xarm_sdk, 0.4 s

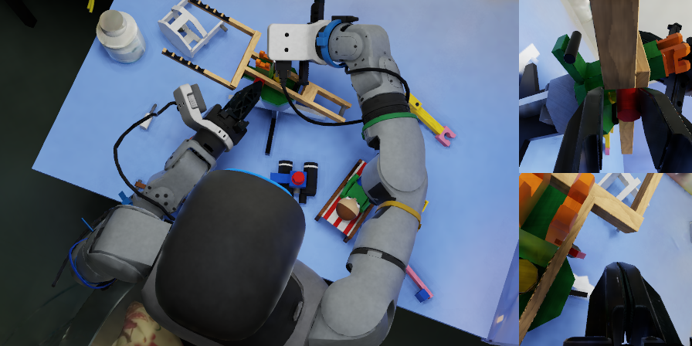R 369 86 160, 9 74 -67, 84 31 45, 0. L 283 93 157, 96 -25 -12, 1 -39 92, 24. Camera -14 -32 1008, 20 8 -98, 36 -93 0
right.set_servo_cartesian([369.4, 85.9, 159.9, 146.1, -36.0, 131.7])
right.set_gripper_position(0)
left.set_servo_cartesian([283.3, 93.2, 156.8, 97.3, -21.9, 72.6])
left.set_gripper_position(249)

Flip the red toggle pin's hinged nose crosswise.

right.set_servo_cartesian([369.4, 85.8, 160.1, 146.1, -35.9, 131.7])
right.set_gripper_position(1)
left.set_servo_cartesian([283.5, 92.0, 159.2, 96.3, -21.9, 72.5])
left.set_gripper_position(244)
